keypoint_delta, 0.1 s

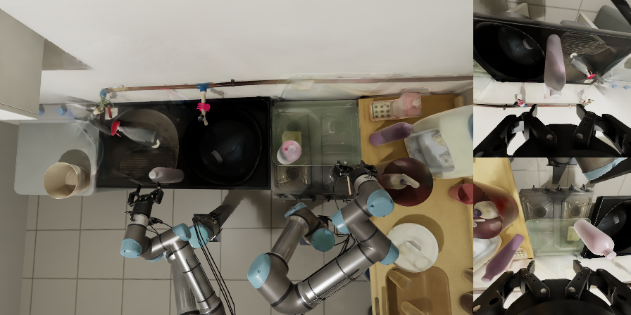R 376 1095 64, 1 88 48, -100 1 1, 88. L -499 1126 -26, -5 59 81, -99 4 -10, 87. Camera 1531, -9 99 8, 100 9 0

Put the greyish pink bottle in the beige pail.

L500509507507500500491501499
